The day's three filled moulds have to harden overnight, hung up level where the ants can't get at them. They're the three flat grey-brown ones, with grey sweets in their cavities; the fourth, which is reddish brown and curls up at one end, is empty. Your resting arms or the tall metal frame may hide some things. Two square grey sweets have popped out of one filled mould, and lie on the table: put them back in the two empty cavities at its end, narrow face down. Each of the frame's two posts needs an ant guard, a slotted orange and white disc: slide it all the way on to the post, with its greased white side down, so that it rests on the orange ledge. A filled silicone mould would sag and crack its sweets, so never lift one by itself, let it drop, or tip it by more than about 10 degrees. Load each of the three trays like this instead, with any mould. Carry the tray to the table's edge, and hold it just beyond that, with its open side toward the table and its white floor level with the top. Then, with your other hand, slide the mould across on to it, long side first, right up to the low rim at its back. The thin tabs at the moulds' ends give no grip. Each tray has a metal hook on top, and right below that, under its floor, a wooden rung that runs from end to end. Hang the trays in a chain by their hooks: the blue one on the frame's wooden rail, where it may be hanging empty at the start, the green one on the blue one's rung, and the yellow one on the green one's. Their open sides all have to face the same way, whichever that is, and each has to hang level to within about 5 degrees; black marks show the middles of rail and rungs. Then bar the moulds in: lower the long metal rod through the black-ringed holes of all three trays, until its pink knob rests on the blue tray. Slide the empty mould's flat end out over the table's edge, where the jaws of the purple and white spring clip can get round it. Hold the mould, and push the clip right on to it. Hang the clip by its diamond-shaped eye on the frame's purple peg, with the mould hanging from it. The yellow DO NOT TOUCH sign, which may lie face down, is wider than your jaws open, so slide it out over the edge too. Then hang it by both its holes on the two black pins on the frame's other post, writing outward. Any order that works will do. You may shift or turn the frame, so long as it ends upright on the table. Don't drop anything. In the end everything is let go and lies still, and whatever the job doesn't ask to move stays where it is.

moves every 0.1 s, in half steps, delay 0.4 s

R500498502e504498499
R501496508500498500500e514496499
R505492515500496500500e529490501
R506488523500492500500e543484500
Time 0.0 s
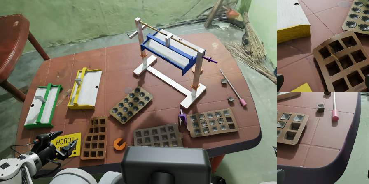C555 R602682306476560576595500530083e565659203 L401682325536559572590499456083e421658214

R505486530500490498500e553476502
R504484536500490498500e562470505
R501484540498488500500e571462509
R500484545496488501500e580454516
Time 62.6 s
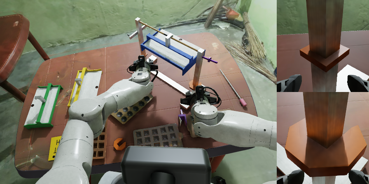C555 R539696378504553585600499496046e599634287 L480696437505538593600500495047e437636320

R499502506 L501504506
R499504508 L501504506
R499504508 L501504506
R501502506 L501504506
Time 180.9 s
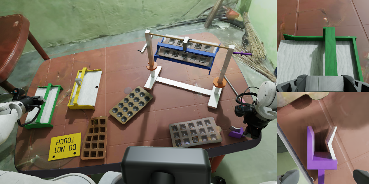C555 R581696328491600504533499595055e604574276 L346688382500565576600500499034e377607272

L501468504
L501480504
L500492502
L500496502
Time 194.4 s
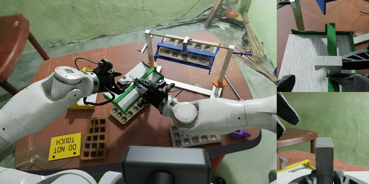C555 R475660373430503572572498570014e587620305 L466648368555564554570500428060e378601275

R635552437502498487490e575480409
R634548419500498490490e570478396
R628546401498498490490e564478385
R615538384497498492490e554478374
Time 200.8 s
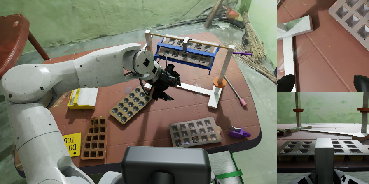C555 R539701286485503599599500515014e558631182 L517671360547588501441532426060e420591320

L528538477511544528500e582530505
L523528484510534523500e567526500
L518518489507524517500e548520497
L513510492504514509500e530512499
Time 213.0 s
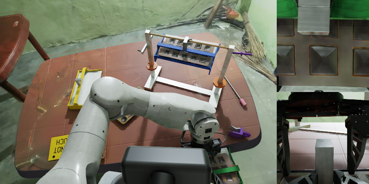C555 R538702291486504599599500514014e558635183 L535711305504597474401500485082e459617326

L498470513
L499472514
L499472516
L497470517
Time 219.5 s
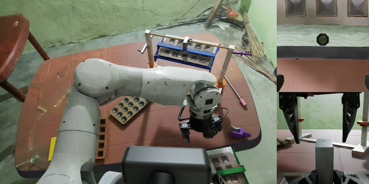C555 R538688288486504599599500514014e563622180 L533687318503597476401499486082e455597327

L282452641510438510500e376424457
L271442615507434505500e371430440
L277440583506434497500e373444428
L299446549504436489500e379460418
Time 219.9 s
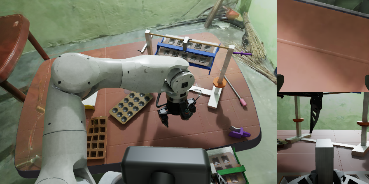C555 R538688288486504599599500514014e563622180 L508686340499598482408492463082e442588325

L333458518501442484500e396478417
L372472499501452482500e415492426
L413484493501464484500e439500442
L454492492500480490500e465502466
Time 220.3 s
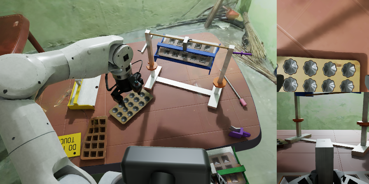C555 R538688288486504599599500514014e563622180 L467676360503599486431492428082e419576315

L483496497499492496500e487502486
hold
hold
hold
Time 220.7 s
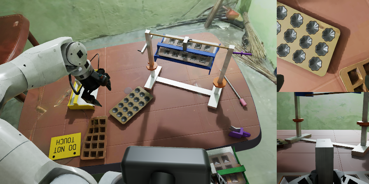C555 R538688288486504599599500514014e563622180 L438669362520597491461500408082e400573300

hold
R500498510e507506503
R496496535501500504490e516524511
R488492567503502508490e531550523
R480484593506502509490e541572537
R473474609506498509490e550582552
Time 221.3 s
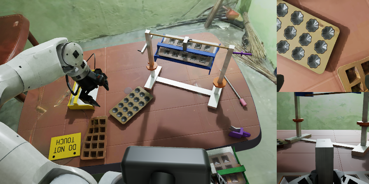C555 R538688288486504599599500514014e564623180 L437669362522597491463500407082e399574298

R466466614505496505490e555582565
R463460610504494501490e557578577
R461456599504492499490e556568583
R464458582503490495490e552554582
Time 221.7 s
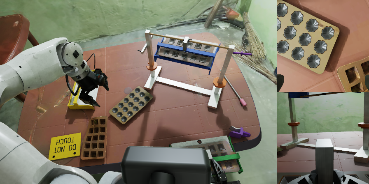C555 R537688299488503599599504512014e569630184 L437669361522597491463500407082e399574298

R467462565501490494490e544538573
R478470545501494494490e535524559
R487480527501496496490e521514537
R492494510e509506515
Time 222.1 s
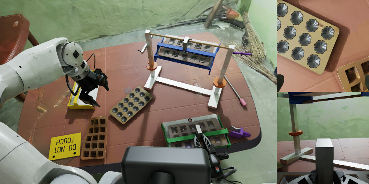C555 R530681323485501599599505515014e581646200 L437669361522597491463500407082e399574298

R496498503
hold
hold
hold
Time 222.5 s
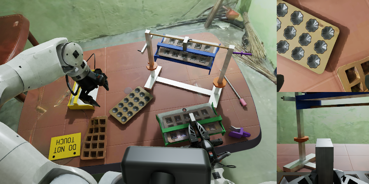C555 R526676331481502598598502519014e587651210 L437669361522597491463500407082e399574298

hold
R501500506e499504504
R502500520500504500490e495516517
R501498540500510502490e490534536
R496496558499514504490e486546555
R489488571499512504490e483552572
R482480579500510502490e481552585
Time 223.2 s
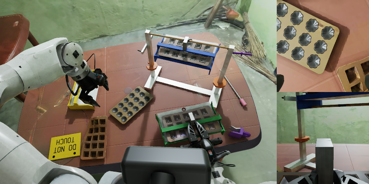C555 R526676332482502598598502518014e587653212 L437669361522597491464500407082e399574298

R476472580502510500490e481546595
R469466577504508497490e481538599
R466462569504504497490e483528597
R470462558503502495490e485518586
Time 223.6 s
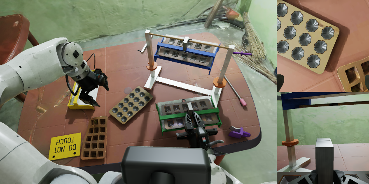C555 R525675344491504599599504509014e584661223 L437669361522597491464500407082e399574298

R475468543503502495490e488510567
R484480525e491506542
R492494512e495502519
R499500504
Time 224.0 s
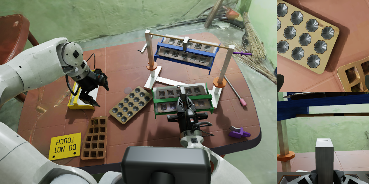C555 R520669358496503600600503504014e581668241 L437669361522597491464500407082e399574298

hold
hold
hold
R506504513500508498490e486506511
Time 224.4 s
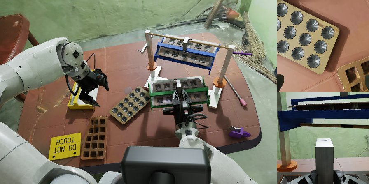C555 R517665363496502600600501504014e579669249 L437669361522597491464500407082e399574298

R521508547500524498490e456518537
R530504578502540500490e419526568
R525496591502550500490e392522589
R509486584500550500490e385510596
R491476563500540500490e398496586
R488478537500524500490e435490555
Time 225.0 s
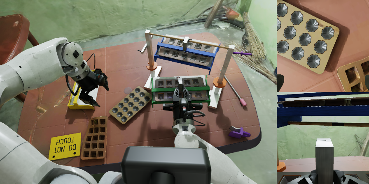C555 R520666369509502600600501491014e573671254 L437669361522597491464500407082e399574298

R493492516500508498490e474494523
hold
hold
hold
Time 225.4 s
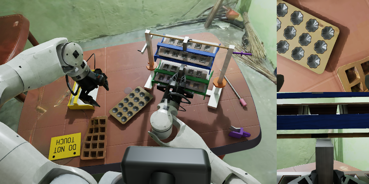C555 R522663383539502592592502461014e554673270 L437669361522597491464500407082e399574298

hold
R504498511
R510496521
R515494526
R514494524e491500504
R512496520502502500490e488500500
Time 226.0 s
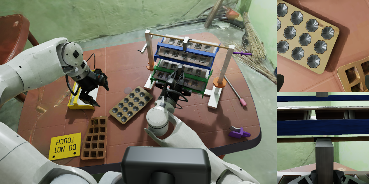C555 R521662384541502591591501459014e551672272 L437669361522597491464500407082e399574298

R511500516
R509500517
R509494517
R506494511
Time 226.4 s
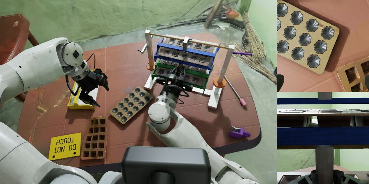C555 R523661389541501591591500459014e550672274 L437669361522597491464500407082e399574298

R506496511
R506498511
R505498507
R503498508
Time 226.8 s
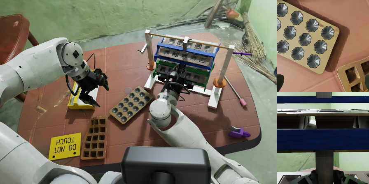C555 R525661392541501591591500459014e550671275 L437669361522597491464500407082e399574298

R504500509
R506498509
R505498507
R503498508
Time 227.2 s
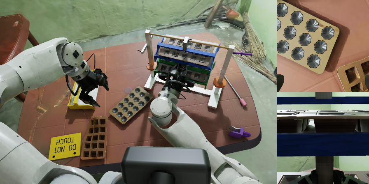C555 R526661393541501591591500459014e550671276 L437669361522597491464500407082e399574298

R504500509
R503498508
R505498507
R505498507
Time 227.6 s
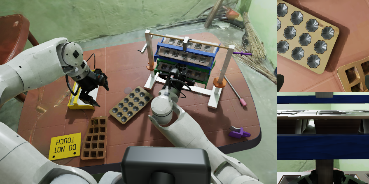C555 R526661395541501591591500459014e550670277 L437669361522597491464500407082e399574298

R505498507
R503498508
R503498508
R503498508
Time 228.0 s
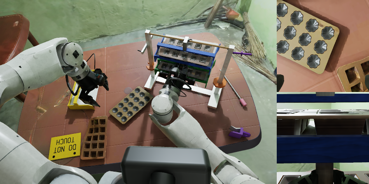C555 R527661396541501591591500459014e550670278 L437669361522597491464500407082e399574298

R505498507
R505498505
R503498504
hold
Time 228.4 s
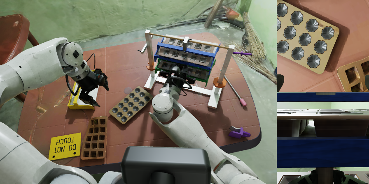C555 R527661397541501591591500459014e550670279 L437669361522597491464500407082e399574298

hold
hold
R502502502
R500506502
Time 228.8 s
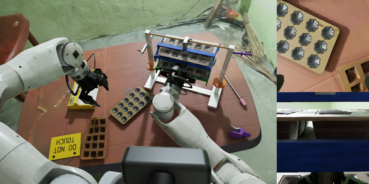C555 R528661398542501591591500458014e550669279 L437669361522597491464500407082e399574298

R500508500
R500506500
R500506498
R499506496
R497506496
R497506496
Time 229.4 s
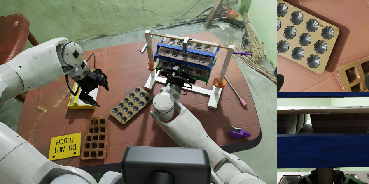C555 R528662398542501591591501458014e550669279 L437669361522597491464500407082e399574298

R497506496
R497506496
R500504498500500498516
R500504498500500498516
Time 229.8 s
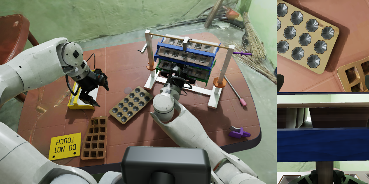C555 R528663398542501591591501458014e550670279 L437669361522597491464500407082e399574298

R500504498500500500514
R500506498
R500508498
R500508498
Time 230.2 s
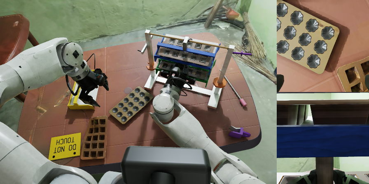C555 R528663398542501591591501458021e550670279 L437669361522597491464500407082e399574298

R500508498
R496508489
R492508479
R489506475
R490506477
R490506479
